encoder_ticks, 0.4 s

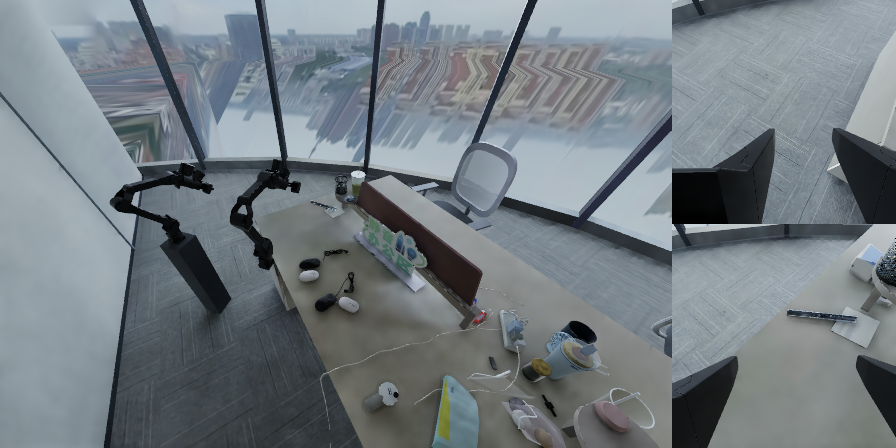R joints -1 71 74 -45 0 1, 355 -312 285, 75 0 -66, -2 -100 -1, 86. L joints -17 57 50 -34 -5 -4, 298 234 210, 73 -13 -67, -18 -98 0, 41. Camera -640 -915 991, 72 23 -66, 31 -95 0
2039,2854,2892,1539,2043,2057,86,1857,2701,2613,1659,1992,2000,41

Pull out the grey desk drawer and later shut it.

2039,2854,2892,1539,2043,2057,86,1631,2671,2393,1842,1939,1951,42
